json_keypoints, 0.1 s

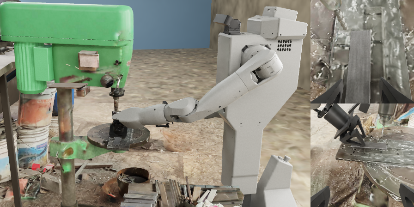R 441 -253 206, 93 -3 -37, -3 -100 1, 89. L 675 -262 124, -1 -67 -74, -98 14 -12, 48. Camera 780 1739 926, -16 -95 -28, -99 16 0
{"right": {"points": [329.1, -249.9, 250.0, 442.4, -198.8, 205.7, 439.2, -308.1, 206.5]}, "left": {"points": [675.7, -181.4, 212.2, 641.3, -257.5, 119.6, 707.8, -267.2, 127.6]}}

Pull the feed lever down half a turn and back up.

{"left": {"points": [669.4, -132.4, 238.3, 634.9, -208.5, 145.5, 702.4, -218.0, 153.7]}}
